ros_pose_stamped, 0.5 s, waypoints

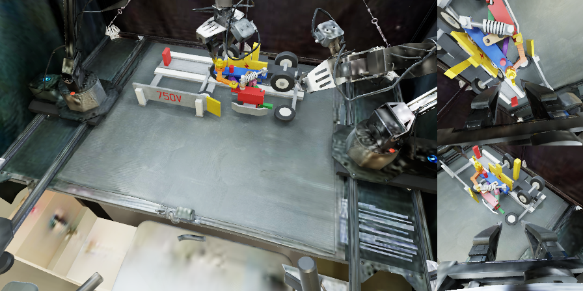R 55 -243 210, 50 49 -71, 70 -71 1, 44. L 150 24 192, 2 0 -100, -85 52 -2, 43. Camera -563 -161 708, 57 15 -81, 25 -97 -1
right_pose: {position: {x: 0.0550, y: -0.2432, z: 0.2101}, orientation: {x: -0.854, y: -0.353, z: -0.355, w: 0.143}}
right_gripper: {position: 0.0441}
left_pose: {position: {x: 0.1495, y: 0.0241, z: 0.1917}, orientation: {x: -0.490, y: 0.872, z: -0.008, w: 0.010}}
left_gripper: {position: 0.0434}

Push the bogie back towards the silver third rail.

right_pose: {position: {x: 0.0550, y: -0.2433, z: 0.2103}, orientation: {x: -0.854, y: -0.353, z: -0.354, w: 0.143}}
right_gripper: {position: 0.0442}
left_pose: {position: {x: 0.1475, y: 0.0256, z: 0.1950}, orientation: {x: -0.490, y: 0.872, z: -0.010, w: 0.006}}
left_gripper: {position: 0.0441}
